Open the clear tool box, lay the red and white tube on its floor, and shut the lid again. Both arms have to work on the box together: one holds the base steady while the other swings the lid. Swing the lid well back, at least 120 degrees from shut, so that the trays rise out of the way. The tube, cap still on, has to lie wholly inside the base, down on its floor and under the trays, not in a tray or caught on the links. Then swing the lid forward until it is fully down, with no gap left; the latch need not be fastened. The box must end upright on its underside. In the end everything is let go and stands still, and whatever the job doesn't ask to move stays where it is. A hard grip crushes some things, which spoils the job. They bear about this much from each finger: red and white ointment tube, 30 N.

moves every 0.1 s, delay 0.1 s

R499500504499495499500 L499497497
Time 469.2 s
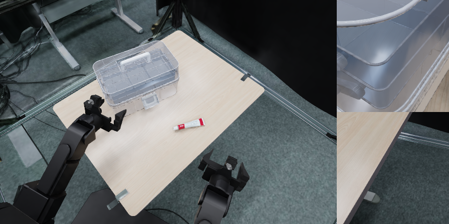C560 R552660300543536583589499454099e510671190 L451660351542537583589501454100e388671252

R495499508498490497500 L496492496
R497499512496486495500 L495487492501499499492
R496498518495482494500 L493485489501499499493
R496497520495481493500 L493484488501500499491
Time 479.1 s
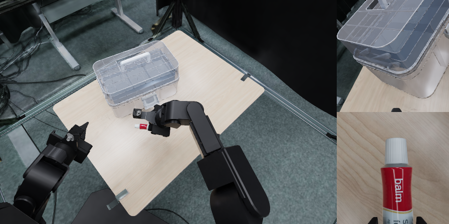C560 R482666329452586518511485598025e550624261 L443628316524532592580547463000e384670243

R463503480500504501500
R465512481499503502500
R470516486500502502500
R477518489500501500500
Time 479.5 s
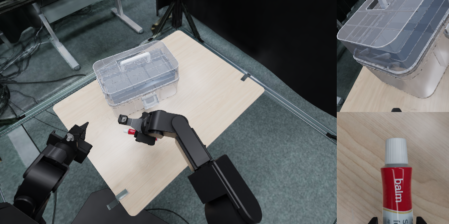C560 R472670324453586523520485597025e547631258 L443628316524532592580547463000e384670243

R486517492
R493515497
R497515498
R500515498
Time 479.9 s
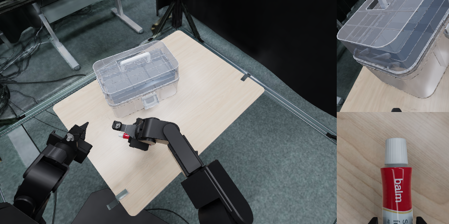C560 R468675323453585524521484597025e544635257 L443628316524532592580547463000e384670243

R500514497
R500513498
R500513499
R499513498
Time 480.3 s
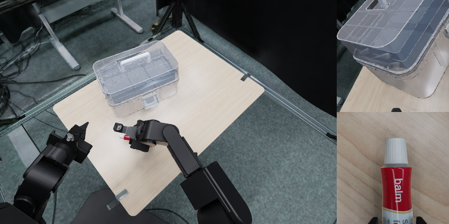C560 R469678323453585524521485597025e544636257 L443628316524532592580547463000e384670243

R498512498
R498509497
R499506498
R499504498
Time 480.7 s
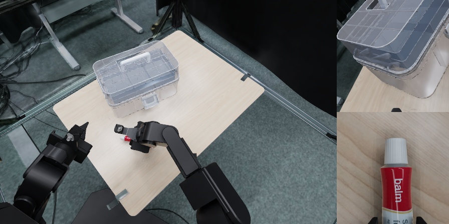C560 R469680323453585523521485597025e543636256 L443628316524532592580547463000e384670243

R499504499
R499504499
R499504499
R499502499
hold
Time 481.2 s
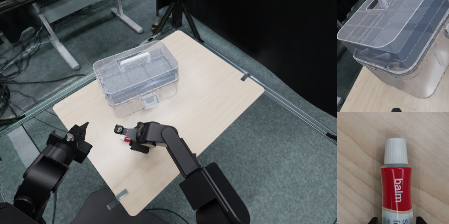C560 R468681322453586522520486597025e543637257 L443628316524532592580547463000e384670243

hold
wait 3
R501499500500500500524
R501499500500500500524
R501500501500500500516
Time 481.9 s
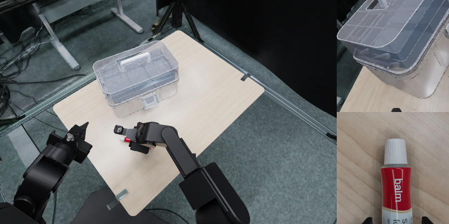C560 R468681322453586522520486597045e543637257 L443628316524532592580547463000e384670243

R501500501
R501500500
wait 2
R500486500501502502506
R500472500502504503506
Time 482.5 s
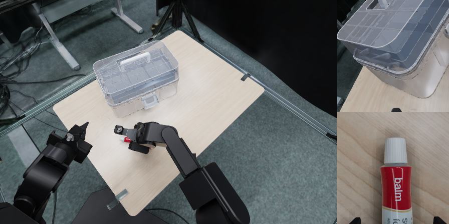C560 R468681322454586522521487597049e543637256 L443628316524532592580547463000e384670243

R500460503504506507513
R505456507506509509510
R509467506505508507506
R510478508505508509508
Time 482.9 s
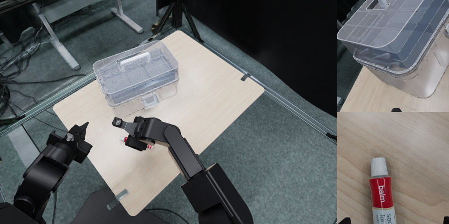C560 R469667325449580531531484594060e545637254 L443628316524532592580547463000e384670243

R512486511505512512508
R519494513505515512511
R521499513505515511507
R520500514506515512510 L503505508500500502500
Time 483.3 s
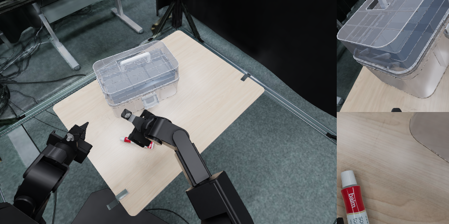C560 R473664331444569546550484585073e547641248 L443628316524532592580547463000e384670244

R519499515506515512507 L506510515
R520501514505514511510 L509518525499500505500
R521502515505514511507 L510523532498500506500
R517503509502510507500 L506516524499500504500
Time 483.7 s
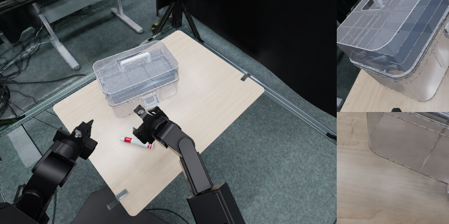C560 R478661337443553563567486573084e546646242 L446633322524533591577550462000e384670247

R517506509501510507507 L504517524499499505500
R519503514504513510507 L507520527498500505500
R517505510502510506500e491513489 L505516524498499504500
R514508509501510507507 L505516524499499504500
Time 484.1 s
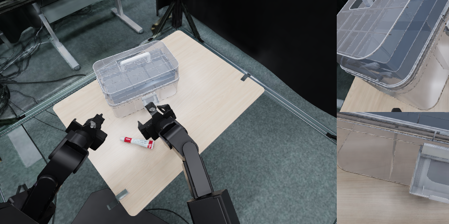C560 R485662341448545572578490562090e544650238 L449639330522536591574554460000e385670253

R512502516504513511506 L508520527499499504500
R509504511502509507500 L506517523498499504500
R507510512501507505506 L506516520498499503500
R507509518502508506506 L507515519
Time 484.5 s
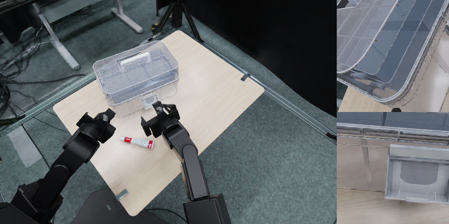C560 R488662347452536580585495553097e539653237 L452644336522537590572556459000e387670257

R504511518501508506500 L508518521
R503510510500504503500 L504512514
R502510506 L504510511
R502509507 L505508511
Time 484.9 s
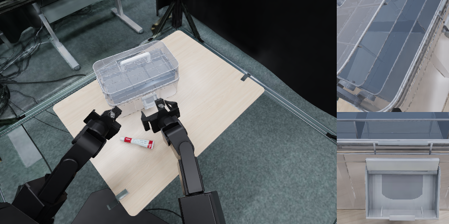C560 R488665352455532583588499548099e536654239 L455648341521538590571557459000e388670259

R499507508 L506509511
R498504508 L506508509
R500502508 L505507508
R501500508 L506506507
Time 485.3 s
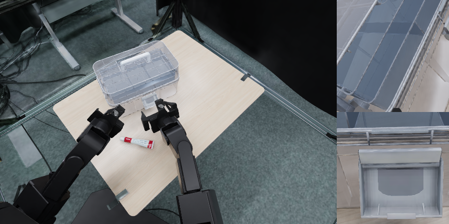C560 R487668354456533583588501547099e534654241 L456651343521538590571557459000e390670260

R500499508 L506506507
R499499508 L506506507
R499499507 L504504506
R500498505 L503502504
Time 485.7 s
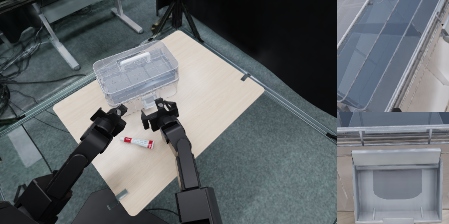C560 R487669355456533584589501546099e534654242 L457653345520538590571557460000e391671260

R501496504 L502500503
R501496503 L502500503
R501496503 L502500503
R501497502 L502500503
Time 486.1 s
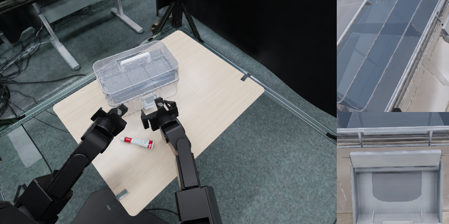C560 R487669356456532584589500546099e534653243 L458653345520538590572557460000e391671261

L501501502
hold
hold
hold
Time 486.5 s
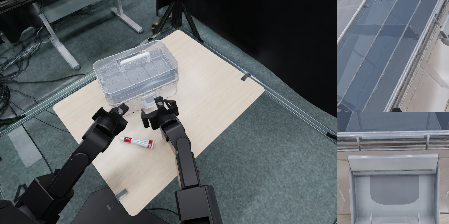C560 R487668356456532584589500546099e533653243 L458653346521538590572557460000e392671261

hold
R497502504 L501500501
R495505507 L501500502
R493505510 L501500503
R493505512 L502500503
R494504513 L502500504
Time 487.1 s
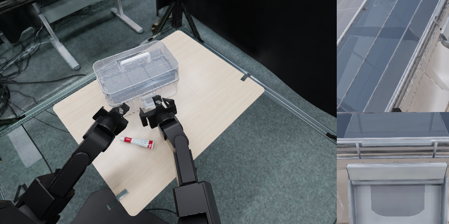C560 R485670360456532584588500547099e531652247 L459653347521538590572557460000e392671262

R494505513 L502500504
R495505510 L501500504
R496505509 L501501503
R497503507499501500494 L501501504
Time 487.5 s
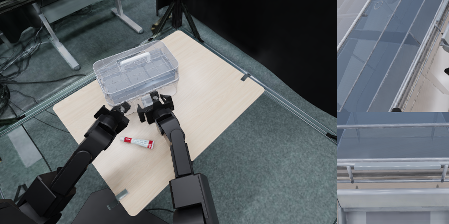C560 R482671364456532584588500547099e529650251 L460653348520538590572557460000e393671263

R498502506499501500494 L501501504
R498501504500500500492 L501501504
R498500503 L501501504
R499500502500500500493 L501501504
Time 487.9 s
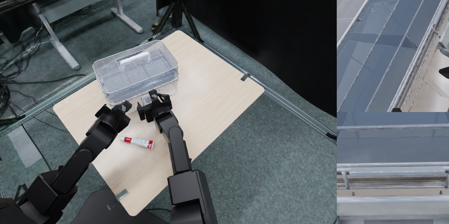C560 R481671366456533584589500546090e528650253 L460653349521538590572557460000e394671264

R499500501500500500495 L501500504
R499500501500500500493 L501501504
Re504495503 L501500505
R499499501500500500485e504495503 L500501503
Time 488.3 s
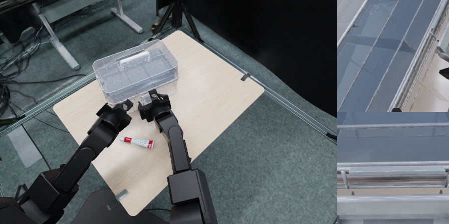C560 R481671367456533584589500546081e528649254 L461654350521538590572557460000e395670265

R500500500500500500485 L499500502
R502500500500501501485 L498501501
R503501499499501501485
R502502499500500501492 L498500501
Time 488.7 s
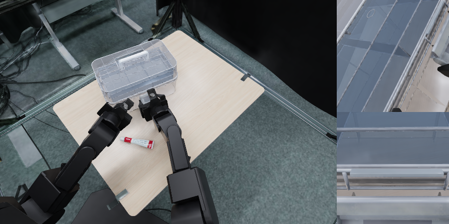C560 R480671367456533584588499547067e528648254 L461653351520538590572557460000e395670265

R500500499500500501492
R501501500501501502492 L497501504
R500501500503500502490 L495500507
R500503499503500502490 L495500508
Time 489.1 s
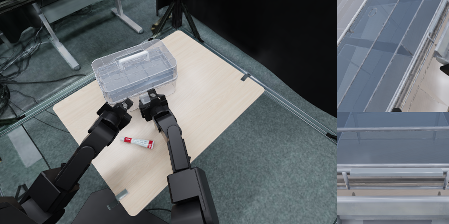C560 R480671367456530584588500547067e528648254 L461654352520538590572556460000e395670265

R501502499 L496499506
R501504498 L495500506
R502506497502500501490 L495500507
R502508496503500502490 L494500509
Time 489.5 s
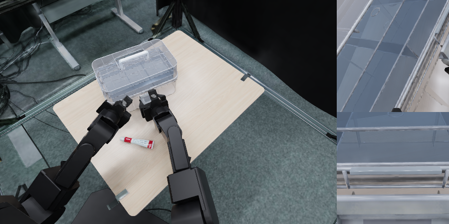C560 R480671367455527585589500547067e528648254 L460654354520538590572556460000e395670267

R503509496 L494500507
R501508496 L495500504
R501508496 L497500502
R501508496 L498500502
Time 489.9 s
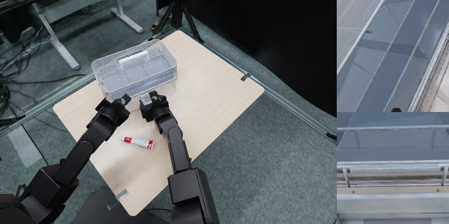C560 R480671367454525586588501547067e529649254 L459654355520538590572556460000e394670268

R501508496 L498500502
R501508497 L498500502
R501508496 L498499501
R501508497
R501508497
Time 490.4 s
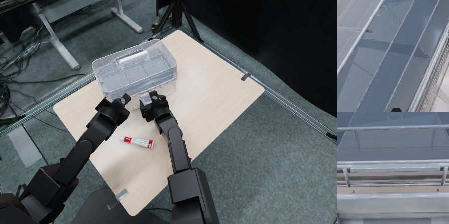C560 R480671367455524586588501547067e528649254 L459654355521538590572556460000e394670268

R501507497
R501507497 L499496502500500501505
R501507497 L498493503
R501507497 L497485505499500500500
R500507497 L496479507
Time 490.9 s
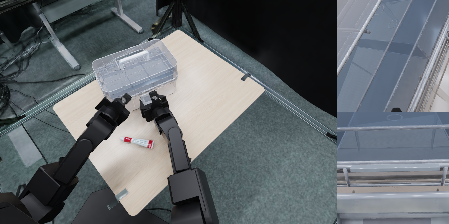C560 R480671367455524586588501547067e528649254 L459654355521542588570556457000e394669270

R500507497 L494469510501499500500
R500507497 L492464511501498500500
R500507497 L489457516501498499500
R500507497 L487457519500499499500
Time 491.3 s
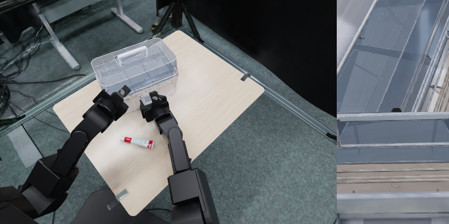C560 R481671367455524586589501546067e528649254 L459644358521546586569555454000e395666279

R500507497 L483458524500498500500
R500507497 L482462525499498500500
R500507497 L480468529498498501500
R499507496 L478473532497498502500
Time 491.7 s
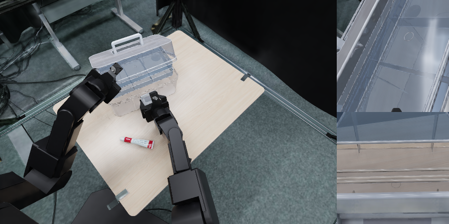C560 R481671367455524586589501546067e528649254 L454628366523547585569554452000e396660292

R500506497 L478480534496498502500
R500506497 L478486535496497502500e497482525
R500506497 L480494530494498502500e498485519
R500506497 L481499530493498502500
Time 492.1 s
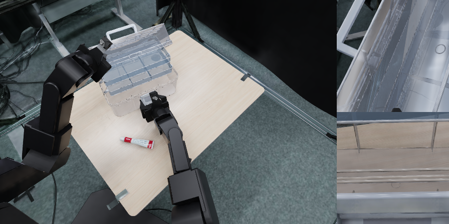C560 R481671367455524586589501546067e528649254 L448618378523549584568553450000e395652304

R500506497 L479499533494498503500
R500506497 L478501534493498503500
R500506497 L485507522494498502500
R500506498 L485510522492499502500
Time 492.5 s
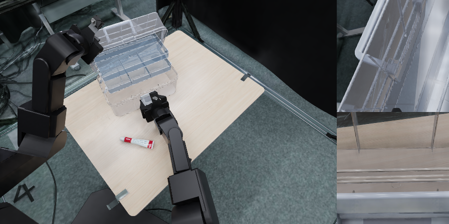C560 R481671367455524586589500546067e528649253 L442613389521553582568552449000e392644312

R501506498 L486511526490501503500e485479515
R500505498 L480512536489499505500e481472520
R501506498 L485515524492499506500
R501506498 L490517520492500504500
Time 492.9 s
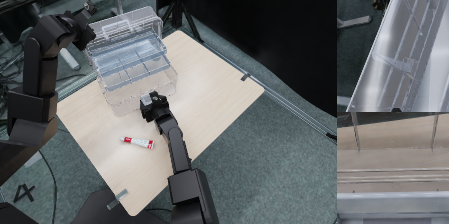C560 R481671367455523586589500546067e528649253 L434612400519560578567550445000e387636319

R501506498 L492518524491502503500
R501505498 L488523531489502504500
R501506498 L494522520491501504500e490482509
R500505498 L495524518491501503500e491483508
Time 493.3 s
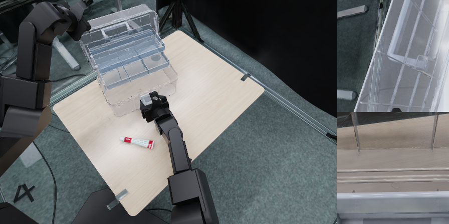C560 R481671367455523586589500547067e528649253 L429614410520566572566546440000e384628323

R501505498 L493526522492503505500
R501505498 L488532528489502505500
R500505498 L493528517491500504500
R500505498 L494530515491500504500
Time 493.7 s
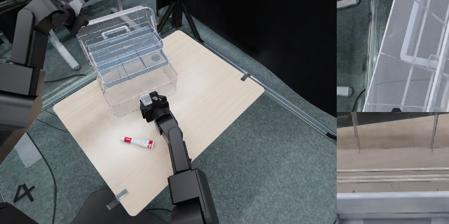C560 R481671367455523586589500547067e528649253 L424618419519572567564543436000e381620327

R501505498 L494532518492502504500
R500505498 L492538520490501504500
R501505498 L494514512491502504514
R501505498 L495489504491505505506
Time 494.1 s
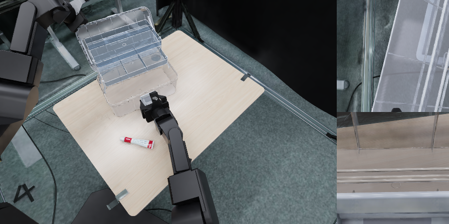C560 R481671367454523586588500547067e528649253 L420624426518577561561540431002e382612330

R500505499 L498467494493508504507
R500505499 L500456486494508503500
R500505499 L504477477496507503509
R500505499 L511499471497507501507
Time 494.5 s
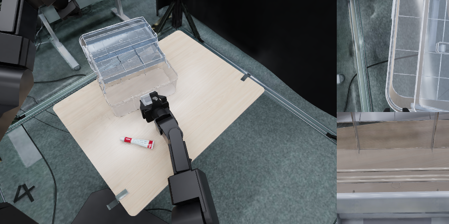C560 R481671367454523586588500547067e529649253 L420609421520584551551535422010e382604333

R500505499 L515516466497508503505e484522489
R500505499 L512520475498505503500e481511491
R500505499 L505516475499505508508
R500505499 L509514469498506505507
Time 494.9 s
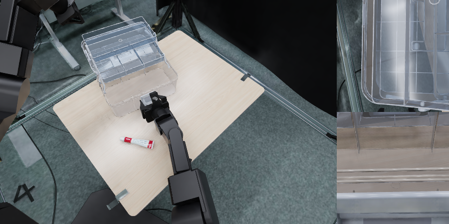C560 R481671367454523586588500547067e528649253 L425612410527585545546530416017e376606330

R501505499 L511520464498507508505
R501505499 L511521472497507506500e478492492
R500505499 L511519473498507507508
R500505499 L513517467497507505507
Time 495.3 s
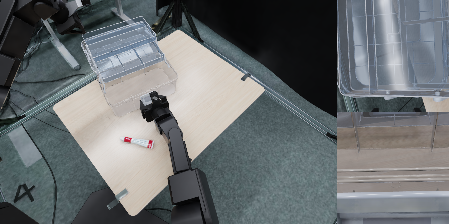C560 R481671367454523586588500547067e528649253 L426615400525588541539530413024e367604327

R500505498 L517519461497509504505
R500505499 L511520470497507505500
R500505499 L511519471497507504508e488492495
R500505499 L514519466496508503507e488492495
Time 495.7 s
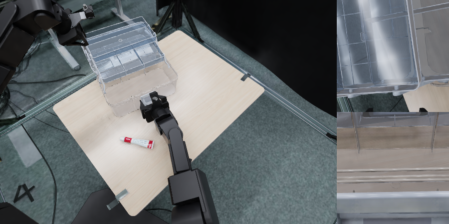C560 R481671367454523586588500547067e528649253 L431619389528589536532526409032e362602325

R500505499 L512520461497509506500
R500505498 L512514470497507503500
R500505499 L514520468496507504508e494494498
R500505499 L513522465495507504508e493490498
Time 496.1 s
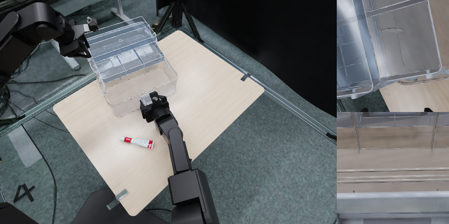C560 R481671367454523586588500547067e528649253 L435623378528591530526523406038e358600323

R500505499 L512521460496509506505
R500505499 L513509472498507502500
R500505499 L515513471498508502507
R500505499 L516519467496508502507e499490502
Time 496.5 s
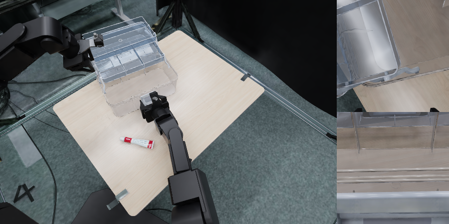C560 R481671367454523586588500547067e528649253 L438625369526593526518522404045e356598323

R500505499 L519525458494509503500e500489503
R500505499 L508519470497507506500
R500505499 L514511474498507502506
R501505499 L517516470497507502506
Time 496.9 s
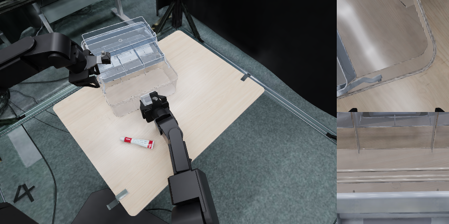C560 R481671367454523586588500547067e528649253 L442632358525595519511517402051e357596323

R500505499 L521522463495509503500e510494508
R500505499 L519520468496509502500e510489508
R500505499 L516518472497509504506
R500505498 L520516472497508502506
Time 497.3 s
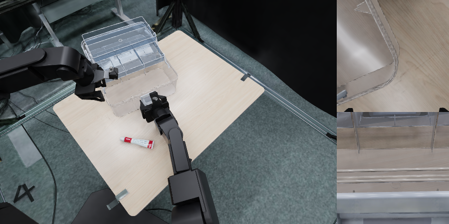C560 R481671367454523586588500547067e528649253 L447638348524596513503513401056e360594325

R500505499 L525523465496509502500
R500505499 L519520470496508502500e516497510
R500505499 L516523470496508503505e516494509
R500505499 L516522470496508504505
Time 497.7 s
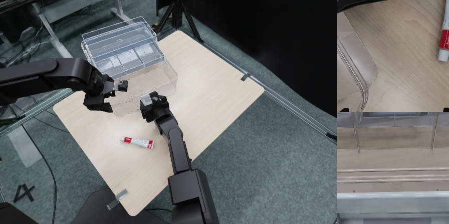C560 R481671367454523586588500547067e528649253 L454645339522597506495508400061e365595328

R500505499 L522519469496508501500
R500505499 L519518471496508501500
R500505499 L513518474497507502505e518498508
R500505499 L510520476497506503505e517496508
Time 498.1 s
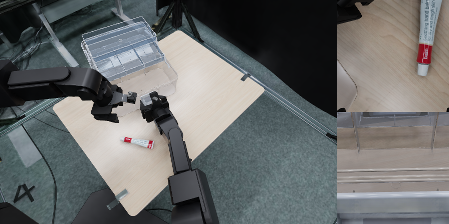C560 R481671367454523586588500547067e528649253 L460649332524597501490504401065e371595331

R500505499 L510516478498507504500
R500505499 L514507482498505500500
R500505499 L510508483498504500500
R500505499 L506510484498504501500e512494505
